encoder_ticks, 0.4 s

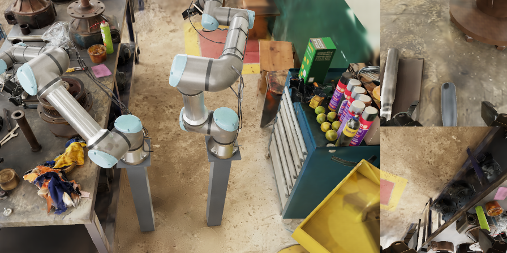R joints 72 -110 109 -123 -60 -35, 518 -108 435, 61 33 -72, -45 89 2, 88. L joints 142 -41 60 -83 -106 -30, 364 783 52, -4 -50 -87, -100 8 0, 88. Camera -1021 39 1317, 67 -6 -74, -9 -100 1
2871,799,3291,650,1360,1650,88,3665,1579,2732,1105,841,1708,88

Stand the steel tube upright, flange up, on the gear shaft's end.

2871,799,3291,650,1360,1650,88,3676,1539,2762,1093,852,1714,88
